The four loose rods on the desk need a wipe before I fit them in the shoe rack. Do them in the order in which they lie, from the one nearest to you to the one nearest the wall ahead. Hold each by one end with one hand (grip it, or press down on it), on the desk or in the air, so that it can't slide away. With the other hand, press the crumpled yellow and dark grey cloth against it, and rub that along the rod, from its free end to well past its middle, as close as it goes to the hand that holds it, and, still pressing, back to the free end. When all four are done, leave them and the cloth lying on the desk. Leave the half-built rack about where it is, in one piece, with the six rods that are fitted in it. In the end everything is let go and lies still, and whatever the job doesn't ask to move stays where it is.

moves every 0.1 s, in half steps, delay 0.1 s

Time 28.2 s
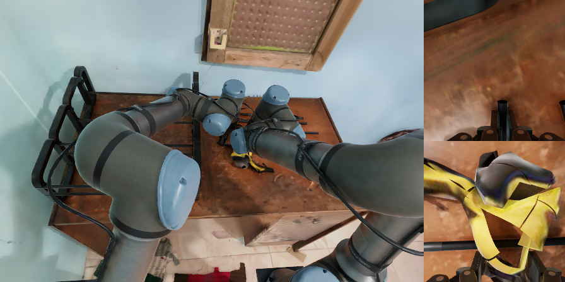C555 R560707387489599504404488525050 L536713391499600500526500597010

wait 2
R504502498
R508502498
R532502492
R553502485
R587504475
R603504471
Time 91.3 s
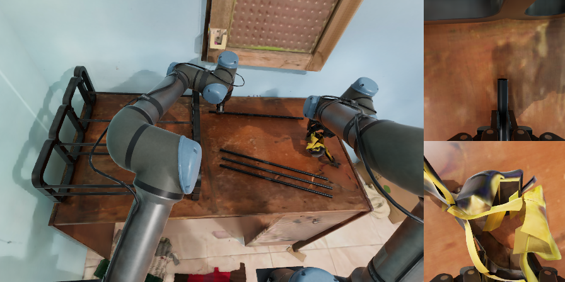C555 R636703399489599503404488524045 L533712435499600509501491600010

L528498466488518501490
L530500462486522501491
L534500458486524499490
L534500460486522499490
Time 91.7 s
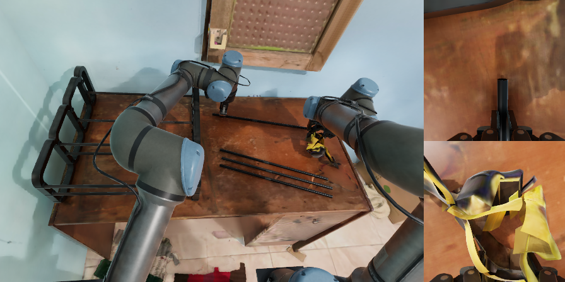C555 R636702399489599503404488524045 L537712429499600502512498599010

L530500466488520499491
L525500473490516499490
L515504483494510498490
L511506489496506498490
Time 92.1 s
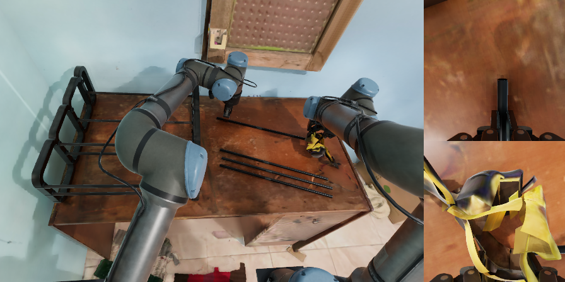C555 R636702398489599503404488524045 L542712423500600494524506597010

L508506496498502500514
L506504498500502500511
L496502500500500500511
L490500503
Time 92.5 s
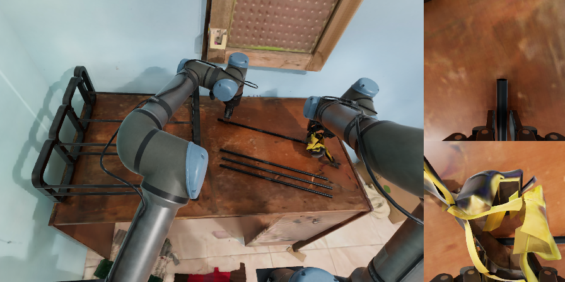C555 R636702398489599503404488524045 L543713422500600493526507596020

L470496510
L455496514
L459498512
L474496507
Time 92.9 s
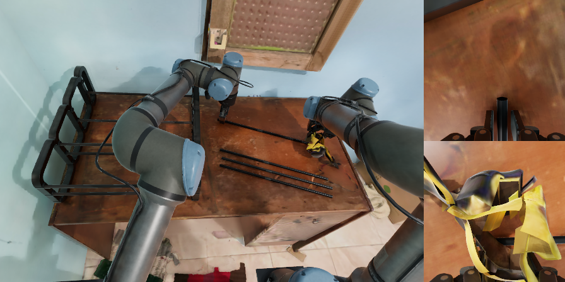C555 R636702398489599503404488524045 L537714424500600492525507596021

R500504500 L490496505502500500479
R500510500 L494496504502500500479
R500516500 L500496502502500500480
R500520500 L500494500500500500490
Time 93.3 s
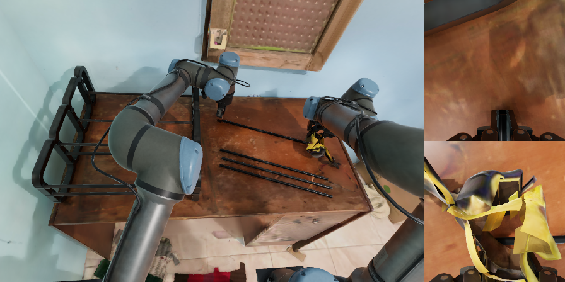C555 R636703399489599504404488524045 L535714424500600493526507596011

R500516500 L500494500500500500490
R500512500 L502496500500500500490
R500510498
R500510498
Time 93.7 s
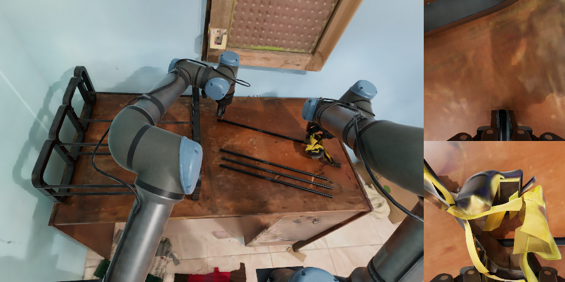C555 R636705399489599504404488524045 L534713424500600493526507596011

R500508498
R500506500
R500506500
R500506500
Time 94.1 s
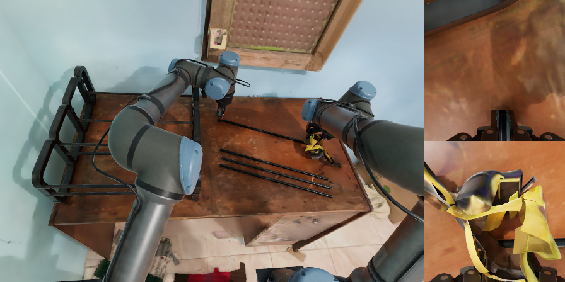C555 R636705399489599504404488524045 L534713424500600493525507596011

R500504500
R500504500
R500504500
R500504500
R500504498
R500504498
R500504498
R498504498
R498504500
R498504498
hold
R494504500
R490504501
R466504508
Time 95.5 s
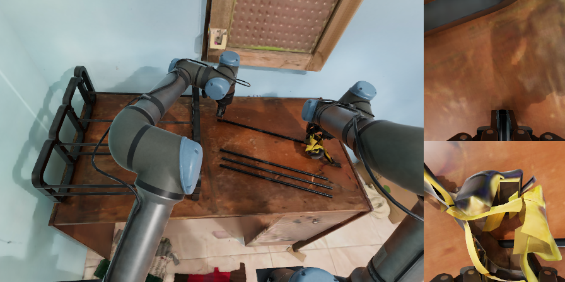C555 R636706399489599504404488524045 L535713424500600493525507596011

R445504513
R413504521
R397504523
R381504526
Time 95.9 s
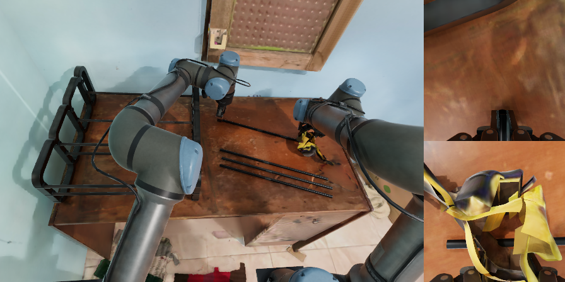C555 R625705402489599504404488524045 L535713424500600493525507596011

R379504526
R377506529
R379506528
R379506530
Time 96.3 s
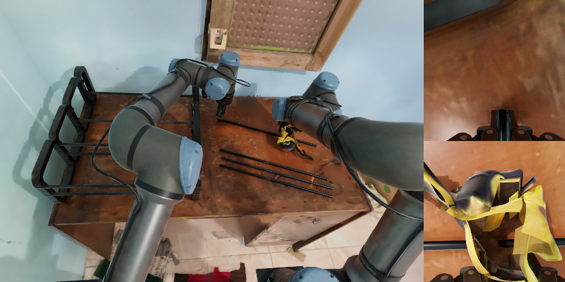C555 R604705408489599504404488524045 L535713424500600493525507596011

R379506528
R377506529
R377506529
R381506528
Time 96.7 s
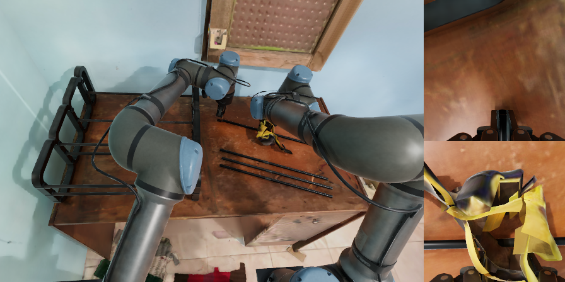C555 R582705413489599504404488524045 L535713424500600493525507596011

R383506528
R403506521
R419508518
R452508509
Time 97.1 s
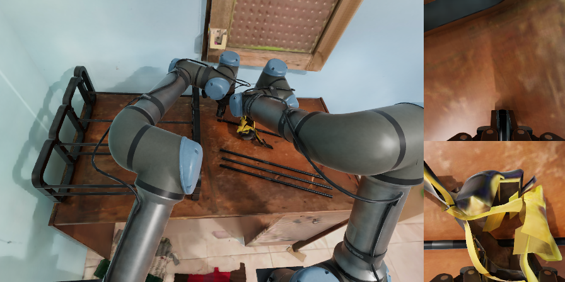C555 R562705419489599504404488524045 L535713424500600493525507596011

R470508504
R490506497
R494506498
R498506498
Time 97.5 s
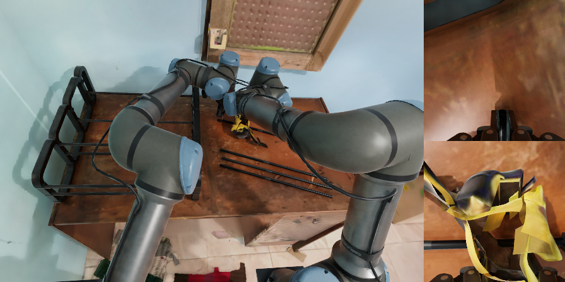C555 R558705420489599504404488524045 L535713424500600493525507596011

R496506498
R498506498
R498506498
R498506498
R498506498
R498506498
R498506496
R498506496
R498506498
R498506498
R498506496
R502506496
R506506496
R529506488
R553506481
R587506473
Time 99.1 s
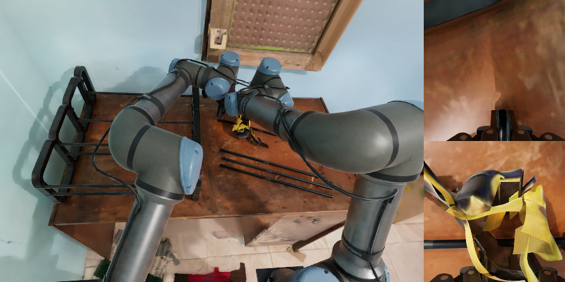C555 R560705419488599504404488523045 L535713424500600493526507596011

R602506469 L496500502
R618506466 L496500502
R620506464 L496500502
R620506464 L496500502
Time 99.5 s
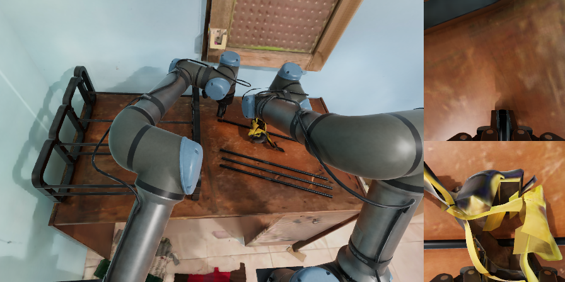C555 R579705414488599504404488523045 L535713424500600493526507596011

R620506464 L496500502
R620506464 L496500502
R620506464
R620506464
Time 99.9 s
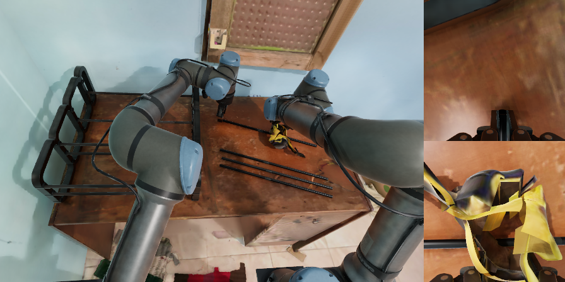C555 R601705408488599504404488523045 L535713424500600493526507596011

R620506464
R616506464
R614506464
R594504469
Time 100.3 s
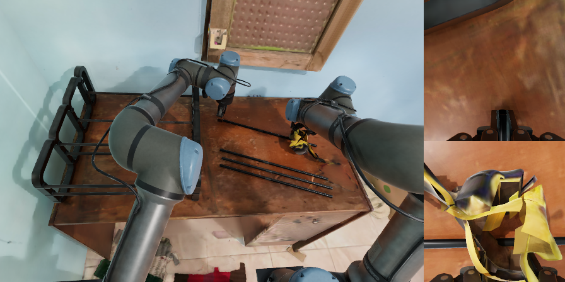C555 R622705403489599504404488523045 L535713424500600493526507596011

R579504476
R545504488
R528504493
R508504498
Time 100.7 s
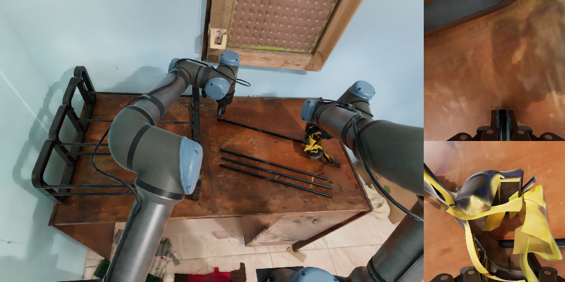C555 R635706399489599504404488524045 L535713425500600493526507596011

R502504498
R500504500
R500504500
R500504500
R500504498
R500504498
R500504498
R500504498
R500504498
R500504498
R500504498
R500504498
R500498498
R500490498
R498482498 L500496500
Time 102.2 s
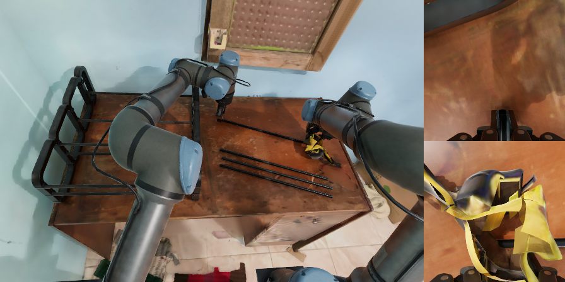C555 R636706398489599503404488524045 L535713425500600493526507596011

R500474502 L500494500
R494478506500500498490 L500492500500498500490
R488488507500500496490 L502490500502496500490
R478494509498500492490 L502490500504490500490
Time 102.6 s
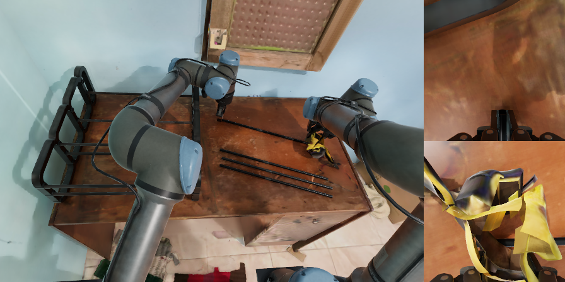C555 R635703398489599502404489524045 L534713424499600493525507597011

R474496509497500490490 L502492500506488500490
R470496510497500488490 L502494500506482500490
R470496510497500488490 L502494500506480502490
R474496507497500490490 L502494500506478502490
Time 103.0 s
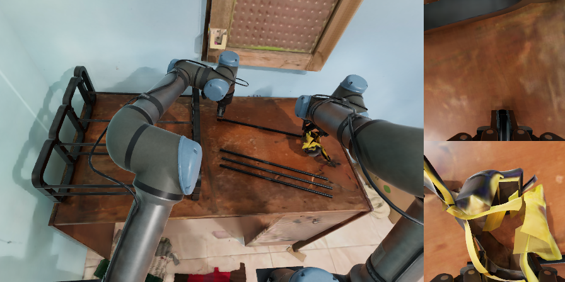C555 R631703400496600501403496524044 L534712425500600496516504599011

R480496507498500492490 L504496498506480502490
R488500507 L504498498506486500490
R494504504 L504500498504490500490
R498514502 L502502500
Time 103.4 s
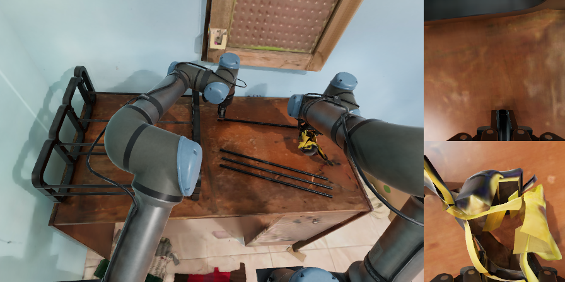C555 R628703401500600499403500524044 L534712425499600499504501600011

R498524500 L502502498
R498526500
R498522500 L502502498
R498514500
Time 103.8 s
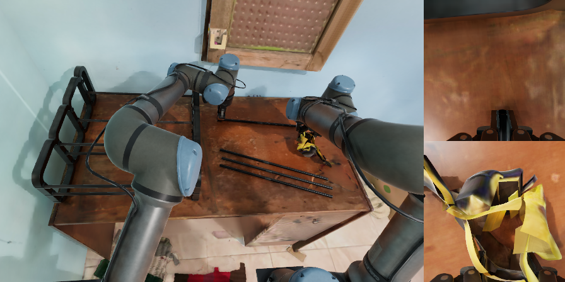C555 R628706401500600499403500524044 L534713425499600500503500600011

R498508502
hold
hold
hold
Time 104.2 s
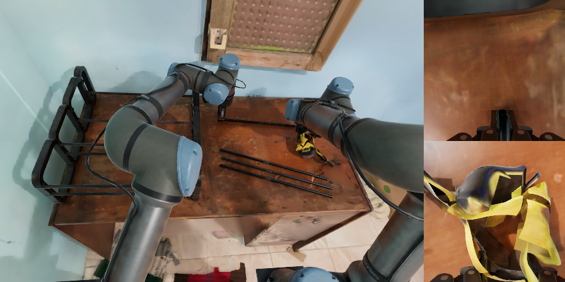C555 R628708400500600499403500524044 L534713425499600500503500600011

hold
R498500502500500500540 L500500500500498500530
R500500500500500500540 L500500500500498500530
R500500500500500500540 L500500500500500500530
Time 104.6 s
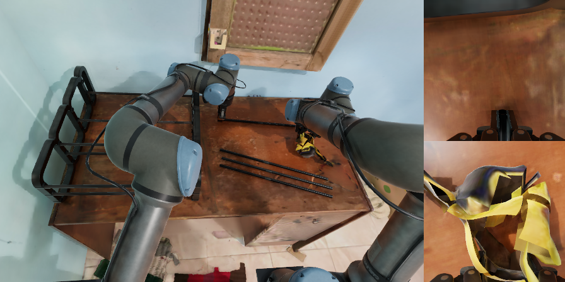C555 R628708401500600499403500524048 L534713425499600500502500600015

R500500500500500500536 L500500500500500500520
R500500500500500500524 L500500500500500500508
R500500500500500500511
hold
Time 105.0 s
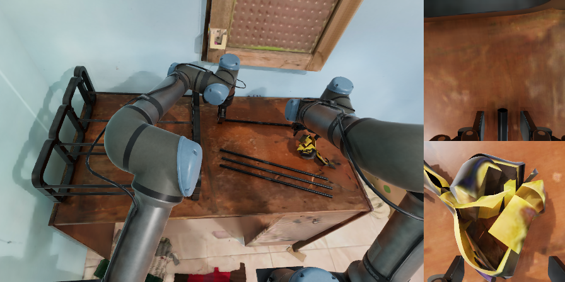C555 R628708401500600499403500524087 L534713425499600500502500600040

hold
hold
hold
hold
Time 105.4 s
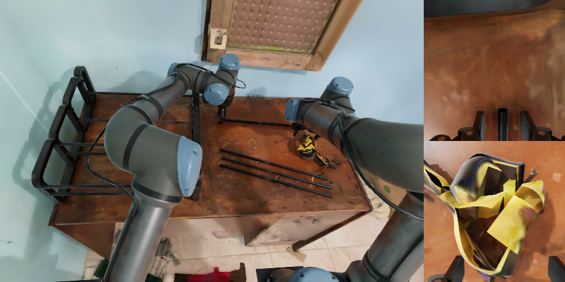C555 R628708401500600499403500524087 L534713425499600500502500600040

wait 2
L500494500
L500488500
R500498500 L500464500
L502440502
R500478500 L504418500
R500460500 L508410498
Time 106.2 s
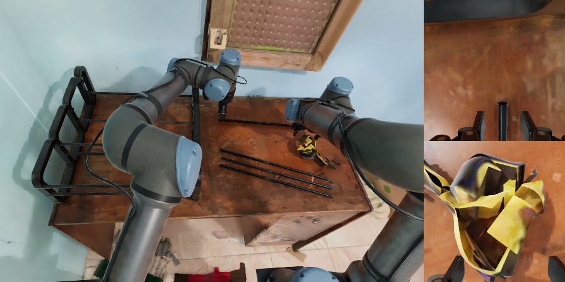C555 R628708401500600499403500524087 L534706425499600499502501600040

R500426500 L520408493
R500408500 L529410488
R500394502 L539428486
R500396502 L541444484
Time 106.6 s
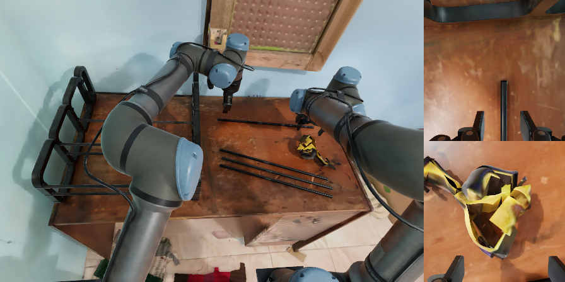C555 R628695401500600499403500524087 L538690423499600499502501600040

R500414500 L535472486
R500432500 L527492489
R500462500 L514502493
R500480500 L508502498
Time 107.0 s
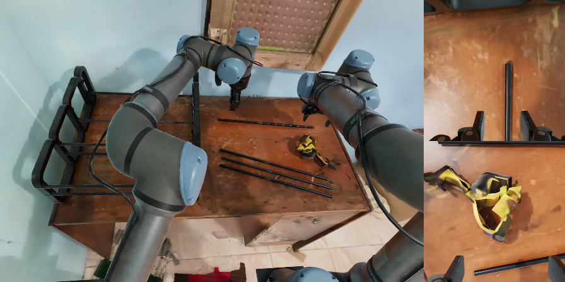C555 R628680401500600499403500524087 L544685421499600500502500600040

R500496500
R500496500
hold
hold
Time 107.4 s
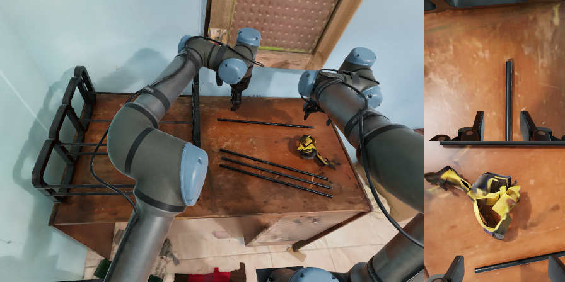C555 R628679401500600499403500524087 L545685420499600500502500600040

hold
hold
hold
hold
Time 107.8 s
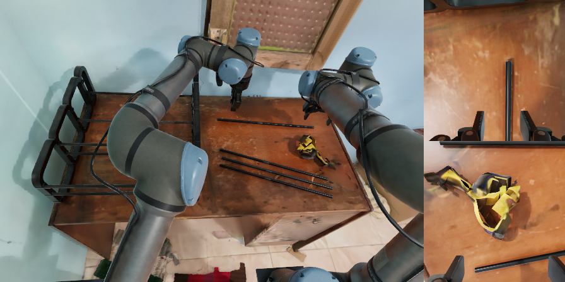C555 R628679401500600499403500524087 L545685420499600500502500600040

hold
hold
hold
hold
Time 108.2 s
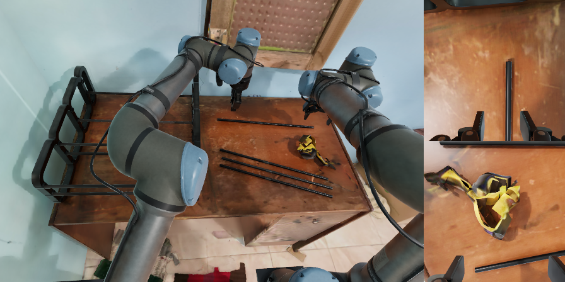C555 R628679401500600499403500524087 L545685420499600500502500600040

hold
hold
hold
hold
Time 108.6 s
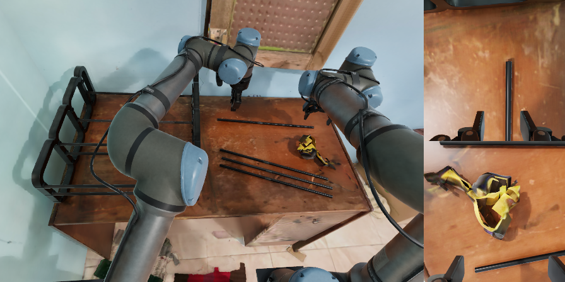C555 R628679401500600499403500524087 L545685420499600500502500600040

done
